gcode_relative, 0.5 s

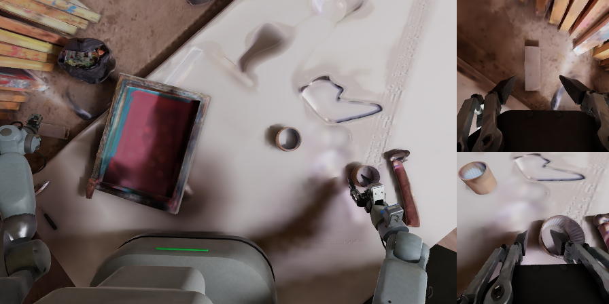R 246 -583 112, 62 16 -77, 26 -97 0, 47. L 428 604 105, 22 38 -90, 97 -17 17, 87. Camera 299 -198 1147, 4 7 -100, 0 -100 -7

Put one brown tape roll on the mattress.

T1 G91 G1 X-0.1 Y-0.8 Z-0.3 A0.1 B0.1 C0.3 S0.0
T2 G91 G1 X0.0 Y0.0 Z0.0 A0.0 B0.0 C0.0 S86.7
